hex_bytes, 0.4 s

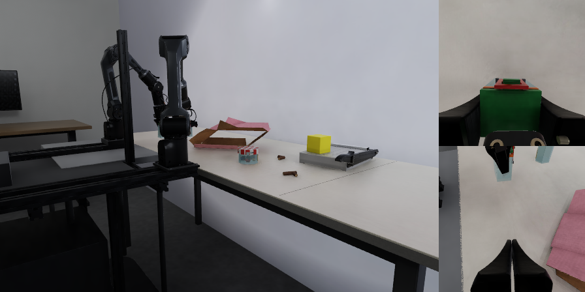R -198 195 1384, -26 64 72, 94 1 33, 0. L -299 205 1611, 14 98 11, 54 2 -84, 55. Camera 271, 0 18 98, 100 1 0

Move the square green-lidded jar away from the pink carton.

800800800800800800FFF84A69B82E89D83E46F84D
